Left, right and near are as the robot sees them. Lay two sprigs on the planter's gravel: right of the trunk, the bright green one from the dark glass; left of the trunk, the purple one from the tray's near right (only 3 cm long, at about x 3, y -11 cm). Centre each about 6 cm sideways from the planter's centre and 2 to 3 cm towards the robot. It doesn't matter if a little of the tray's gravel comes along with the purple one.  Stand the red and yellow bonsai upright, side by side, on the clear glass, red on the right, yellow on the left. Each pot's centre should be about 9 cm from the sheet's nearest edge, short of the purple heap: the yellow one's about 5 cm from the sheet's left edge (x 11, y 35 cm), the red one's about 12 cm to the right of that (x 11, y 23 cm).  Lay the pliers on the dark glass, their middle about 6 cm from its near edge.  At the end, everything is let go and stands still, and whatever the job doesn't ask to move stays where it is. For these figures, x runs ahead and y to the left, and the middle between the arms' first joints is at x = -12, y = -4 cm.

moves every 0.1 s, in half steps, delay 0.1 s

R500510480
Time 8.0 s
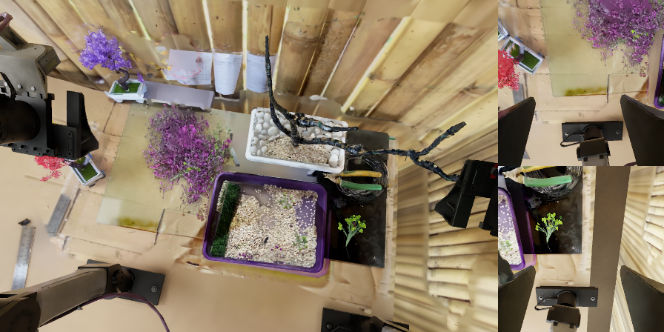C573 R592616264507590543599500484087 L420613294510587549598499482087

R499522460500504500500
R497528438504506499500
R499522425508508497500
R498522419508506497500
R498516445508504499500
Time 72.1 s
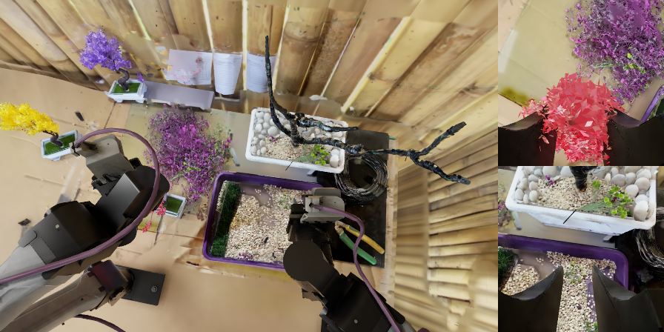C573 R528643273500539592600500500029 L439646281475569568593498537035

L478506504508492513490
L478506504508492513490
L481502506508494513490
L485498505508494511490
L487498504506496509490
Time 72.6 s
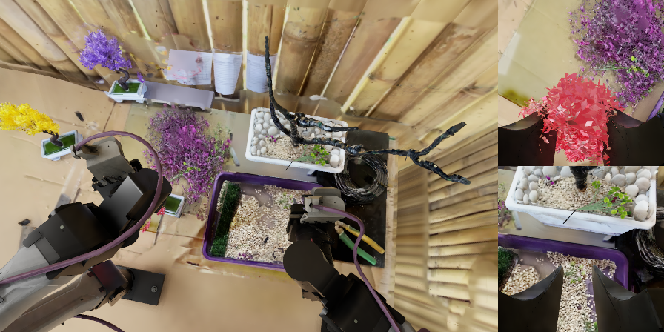C573 R528643273500539592600500500029 L438647281472567569592499539035

L491498504503498506490
L494500501
L498500500
hold
hold
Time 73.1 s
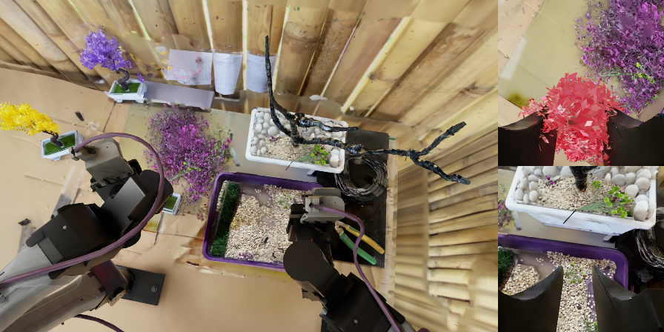C573 R528643273500539592600500500029 L436647281468564570592501540035

hold
L500500500500500500540
L502500500500500500540
L502500500500500500535
hold
L504504497
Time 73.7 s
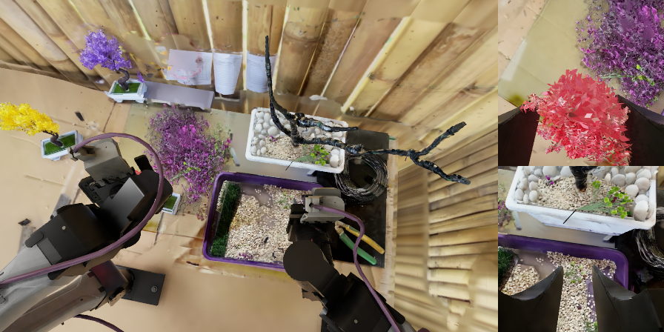C573 R528643273500539592600500500029 L436646282468563571591501541075

L504504499
L504502499
L506484491
L509466484
L514434477
L516412477503496493500
L500416490506486491500
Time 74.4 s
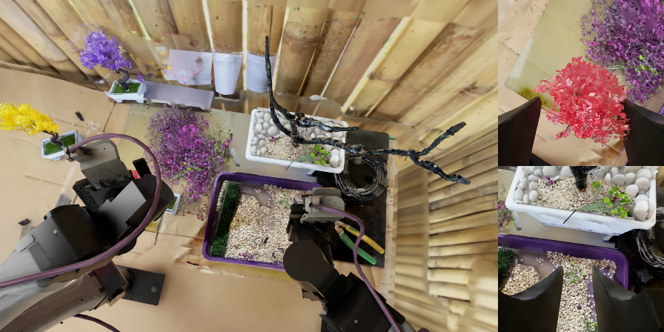C573 R528643273500539592600500500029 L436640277468565569592506538075

L483428507506476489500
L456456524504468491500
L438474538501464492500
L441490531497472494500
L445496534495476495500
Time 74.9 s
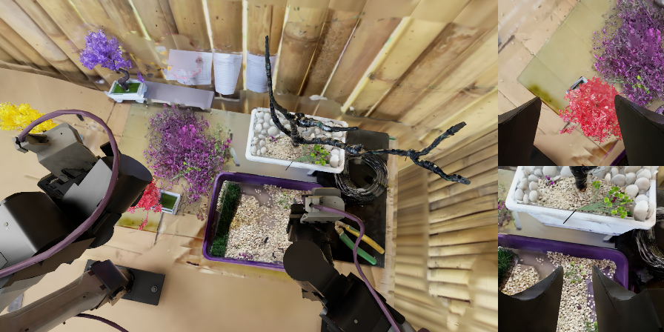C573 R528643273500539592600500500029 L429629280458565564583499555075

L442502537493478495500
L436504542493476495500
L434504542491476496500
L434504542491476496500
L435504544493476493500
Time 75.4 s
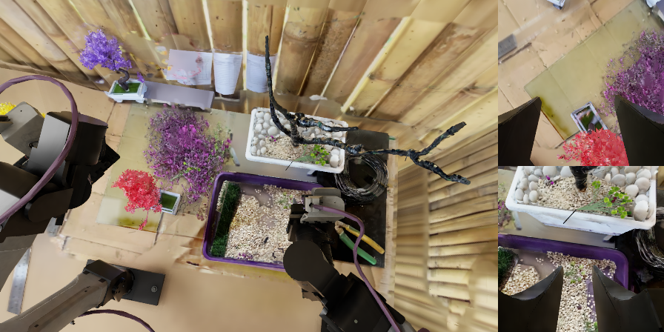C573 R528643273500539592600500500029 L415630289447567552569498573075

L433504547493476493500
L433502547495474493500
L434504549495474493500
L434502549496474491500
L432502551498472490500
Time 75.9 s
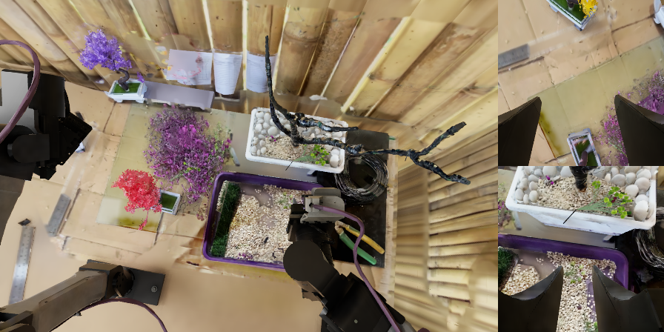C573 R528643273500539592600500500029 L399631298439571536551500586075

L432502551499472492500
L432504549499470492500
L431506547499468492500
L431506545500466490500
L433506545501466492500
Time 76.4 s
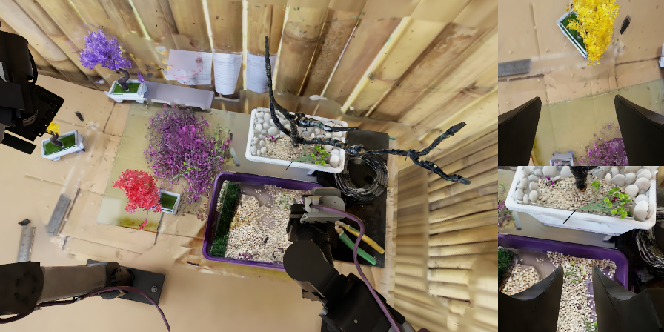C573 R528643273500539592600500500029 L384632309435573521532501595075

L438506540501470492500
L448506536503474493500
L456506528503476493500
L465504522503480493500
L471504519503482495500
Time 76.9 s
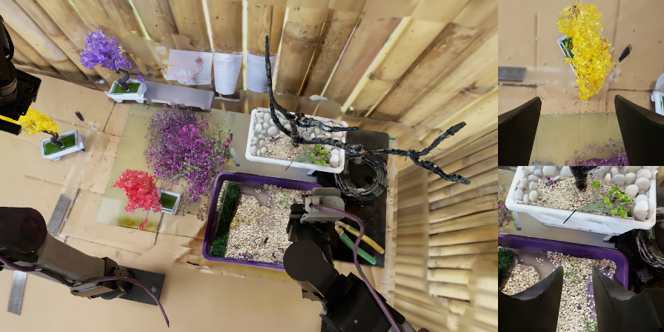C573 R528643273500539592600500500029 L373633316435575508515502599075

L475506517501486496500
L478506512501488496500
L479508510501488496500
L479508510501488496500
L479508510499490496500
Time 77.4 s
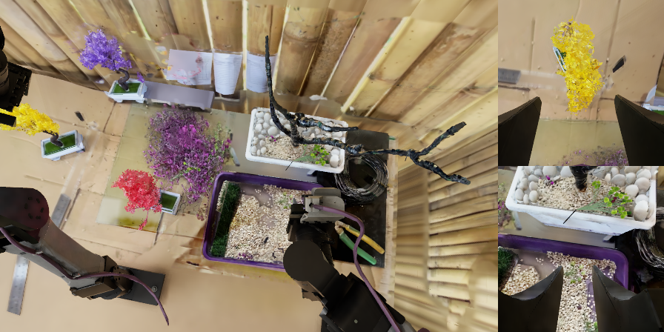C573 R528643273500539592600500500029 L368633319435576504507501600075

L481508509499490496500
L487508504499492496500
L492508501500494498500
L494508499
L493508497
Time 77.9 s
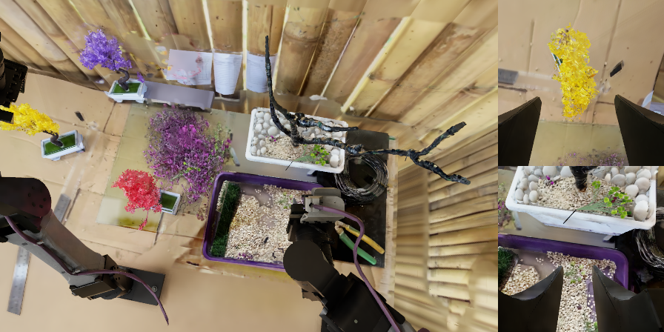C573 R528643273500539592600500500029 L367633321435576502505501600075

L495508497
L496508499
L496506501
hold
hold
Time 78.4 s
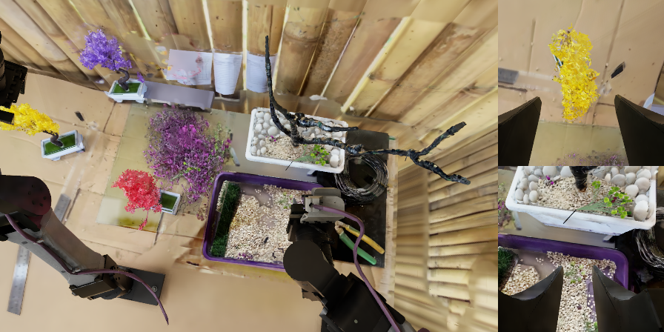C573 R528643273500539592600500500029 L366634321436577501503501600075

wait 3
L494516501502502498508
L484532501502502498508
L479552496498504498500
L480544489498506500500
L483528487500508500500
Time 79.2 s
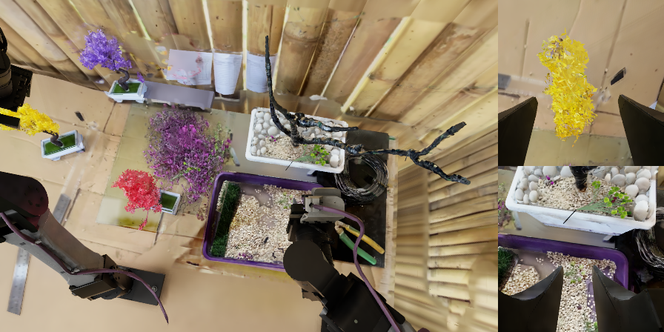C573 R528643273500539592600500500029 L362643322437578500502502600083

L487514484500508502500
L489506486500508502500
L496498487500506502500
L496496491500506502500
L497496492502506502500
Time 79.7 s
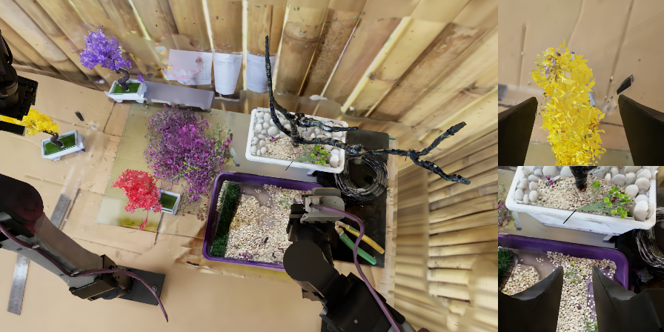C573 R528643273500539592600500500029 L359650321437578500503503600083

L494496491502506502500
L496496489
L496496491502506502500
L497494492504506501500
L501488492
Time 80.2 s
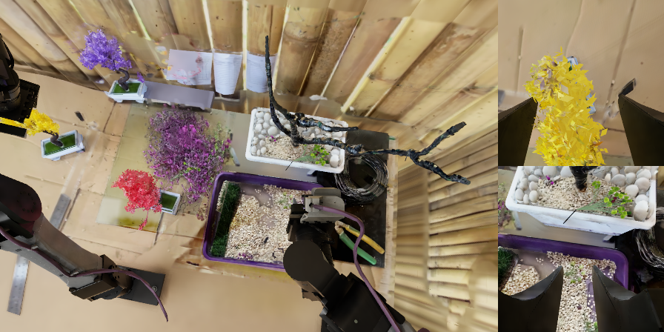C573 R528643273500539592600500500029 L358653322437578501504503600083

L503484491
L503480491
L503478491
L503478493
L503478493
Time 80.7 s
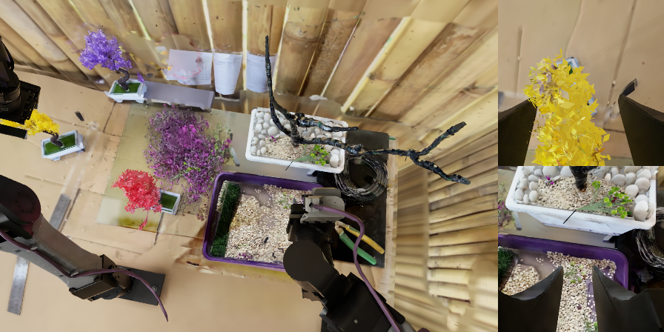C573 R528643273500539592600500500029 L357654321438578501505503600083

L501482496
L501490496
hold
L500504498
hold
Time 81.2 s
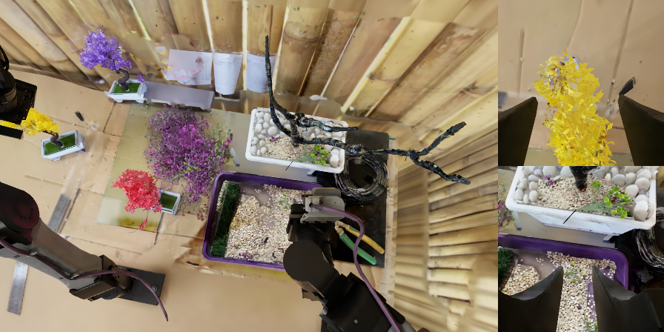C573 R528643273500539592600500500029 L358651320437578503507501600083

hold
hold
L500502502500498500460
L500502500500498500460
L500502502500498500460
L500502502500500500460
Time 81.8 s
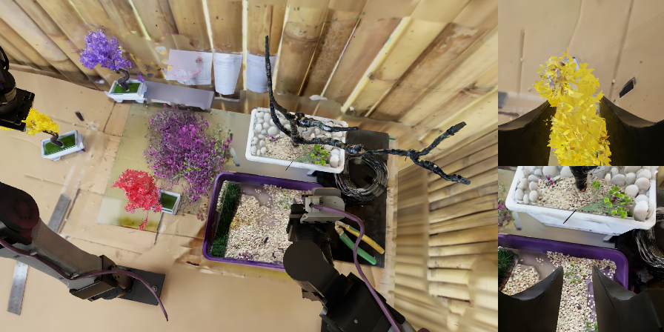C573 R528643273500539592600500500029 L357651320437578503507501600040

L500502502500500500465
L502502502500500500484
L501502506502498500485
L501502506502498500485
L501500506
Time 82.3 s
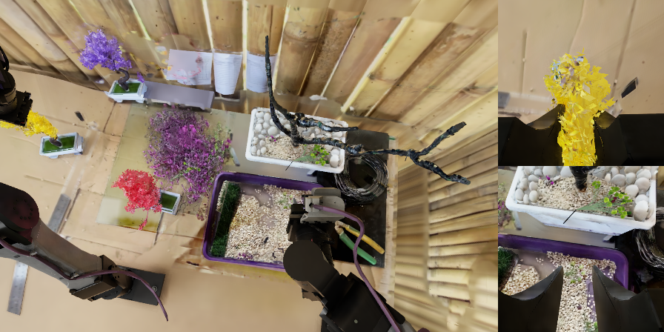C573 R528643273500539592600500500029 L357651320437577503507502600016

L504486501
L508470499
L509456496
L506444499
L500456502
L499472504501502506490
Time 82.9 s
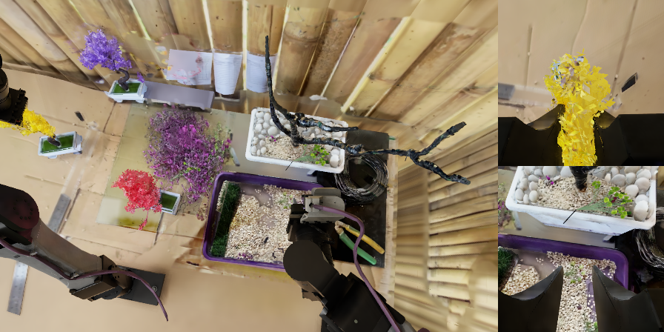C573 R528643273500539592600500500029 L359647318438579502505502600016

L500484502
L500486500
L500486500
L500486500
L500486502
L498490500
L496494499
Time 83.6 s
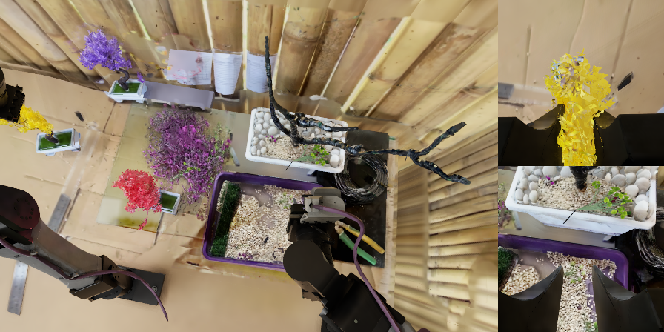C573 R528643273500539592600500500029 L359644319438578503505500600016

L495498497
hold
hold
hold
hold
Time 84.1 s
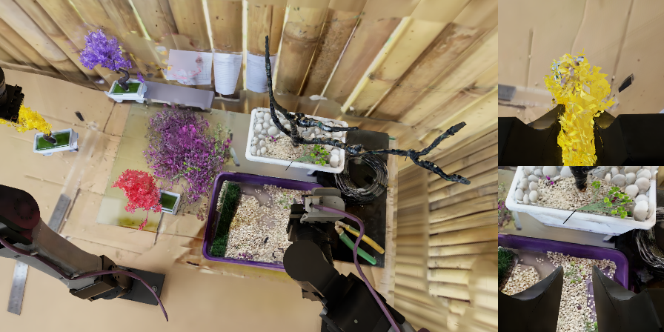C573 R528643273500539592600500500029 L359644319437577502505501600016

hold
L516500489500502500490
L534500476500506500490
L556500459500510500490
L570490449504512499490
L574482446508512501490
L573484444508510501490
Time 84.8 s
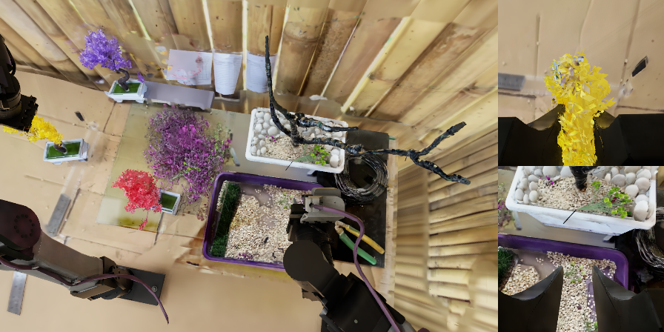C573 R528643273500539592600500500029 L367645313437578504511504599016

L574492446506510501490
L574500446504508499490
L572502446504508499490
L571502444506506499490
L570502439504506499490
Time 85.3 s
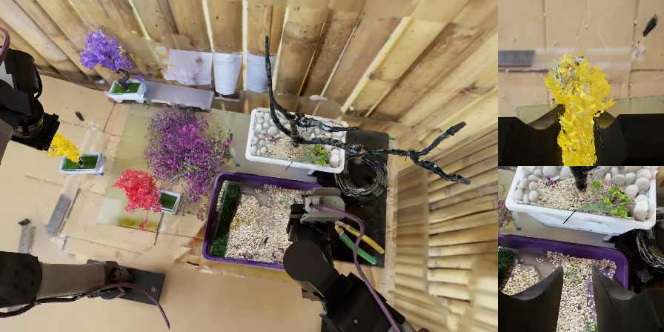C573 R528643273500539592600500500029 L383643303438577512522503597016

L570504439504506499490
L569506441504506499490
L561508446504504499490
L542508460
L530518466504496501490
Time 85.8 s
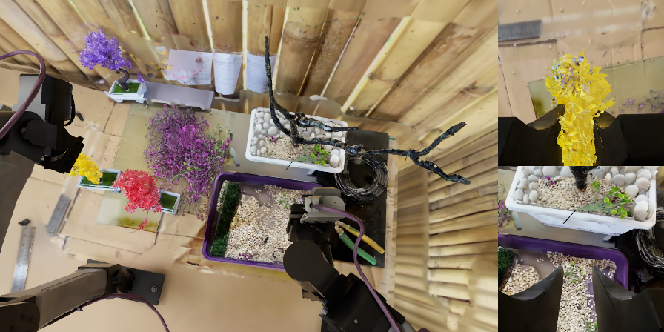C573 R528643273500539592600500500029 L398642293440578518531503595016

L525524469502496502490
L525528469
L521524472502496500490
L516522475
L510518478
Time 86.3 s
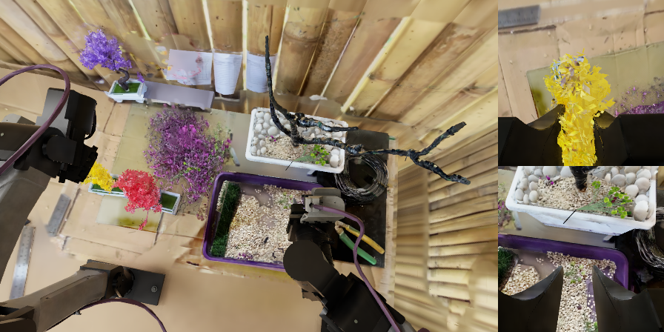C573 R528643273500539592600500500029 L404645289440577520533501594016

L505518481
L503522481
L503526481
L503528481
L501524486
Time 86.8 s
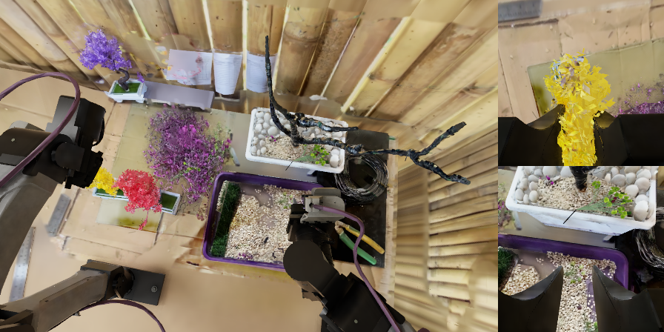C573 R528643273500539592600500500029 L405648287439577519532502595016

L500516490
L501512494
L501510492
L499510492
L499510492
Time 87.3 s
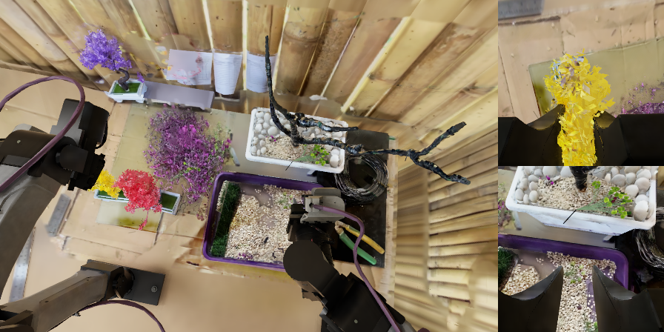C573 R528643273500539592600500500029 L405649286439577518532502595016

L499508494
L500504498
hold
hold
hold
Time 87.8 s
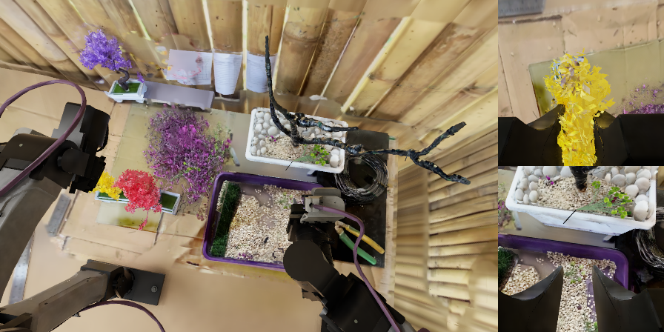C573 R528643273500539592600500500029 L405650286439577518530502595016

hold
L500500500500502500540
L500500500500502500540
L502502498498502500540
L504506497496502499511
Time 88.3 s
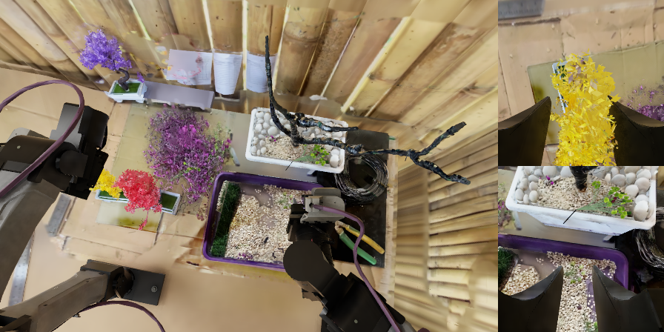C573 R528643273500539592600500500029 L405649286438576520530500595057

L504508497496502499506
L502508498
L502508498
L502506500
L506492499
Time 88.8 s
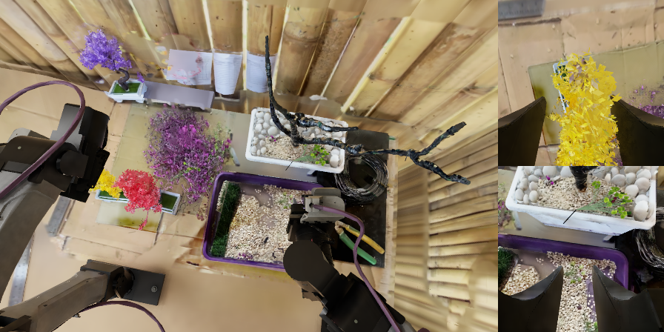C573 R528643273500539592600500500029 L405649286438576520531500595065

L510478498
L516444499
L521414504
L524404510509508496500
L526408510511516496500
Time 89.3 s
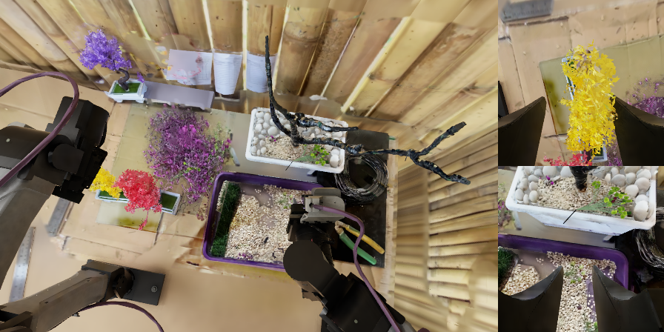C573 R528643273500539592600500500029 L407641284438577518534505594065

L521428504508518497500
L516442501504520497500
L510464500502514498500
L506476499502508498500
L504484497
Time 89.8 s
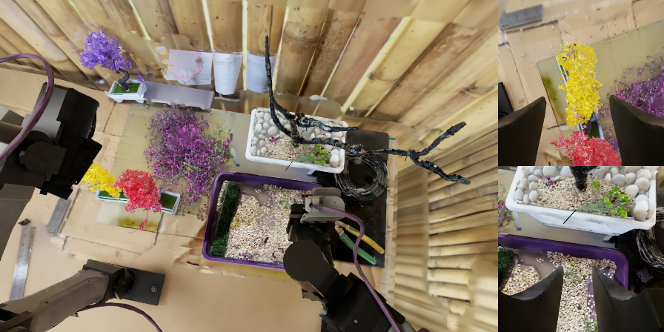C573 R528643273500539592600500500029 L410631285441576526543502590065

L504484497
L504484499
L504484499
L504490499
L502494498
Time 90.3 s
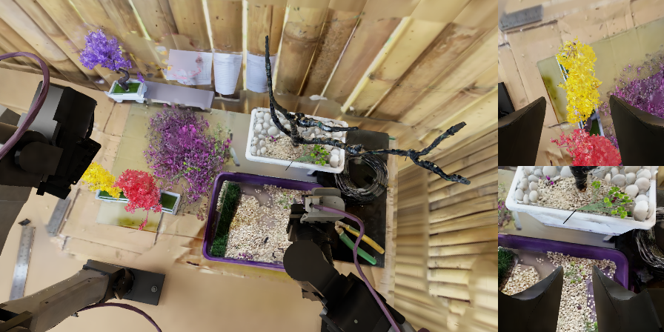C573 R528643273500539592600500500029 L410629285442576527544501590065

L502496498
L500496498
hold
hold
hold
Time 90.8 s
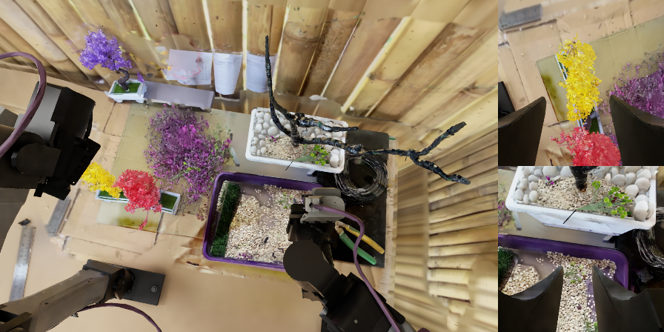C573 R528643273500539592600500500029 L411629285442577528544500590065

hold
hold
hold
hold
hold
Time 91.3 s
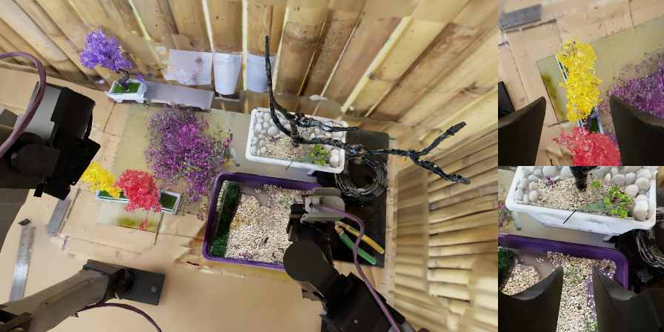C573 R528643273500539592600500500029 L411629285442577528544500590065

hold
hold
hold
hold
hold
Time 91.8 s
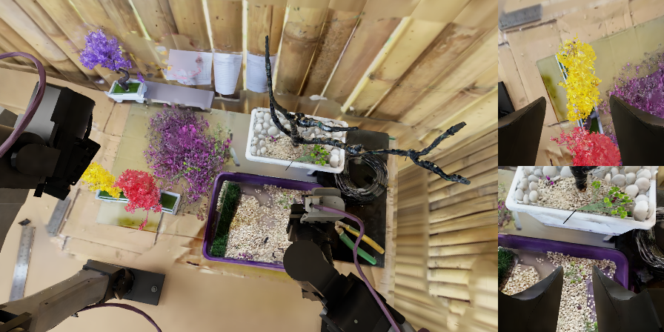C573 R528643273500539592600500500029 L411629285442577528544500590065

done
